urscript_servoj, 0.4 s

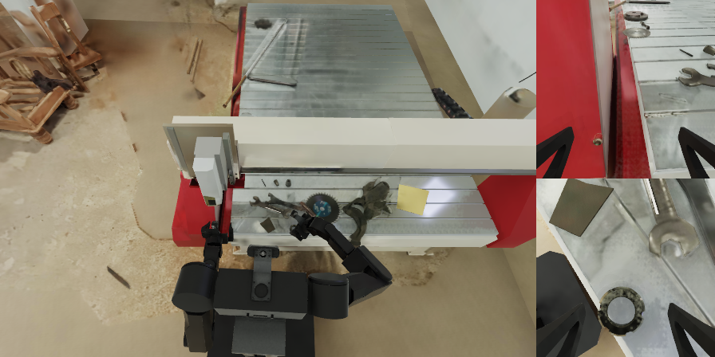R joints -25 40 47 -96 -44 21 51, 401 -142 28, 29 49 -82, 86 -51 0, 77. L joints -16 -4 2 115 5 -1 -29, 372 226 79, 94 -1 -35, -1 -100 0, 99. Camera -187 -18 1351, 55 2 -83, 5 -100 1
servoj([-0.4435, 0.7052, 0.8150, -1.6712, -0.7733, 0.3663, 0.8963]) # right
rq_move(59) # right
servoj([-0.2822, -0.0739, 0.0380, 2.0058, 0.0797, -0.0128, -0.5088]) # left
rq_move(2) # left

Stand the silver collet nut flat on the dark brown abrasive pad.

servoj([-0.4450, 0.6900, 0.8256, -1.6610, -0.7618, 0.3659, 0.8959]) # right
rq_move(56) # right
servoj([-0.2852, -0.0781, 0.0421, 2.0072, 0.0852, -0.0146, -0.5074]) # left
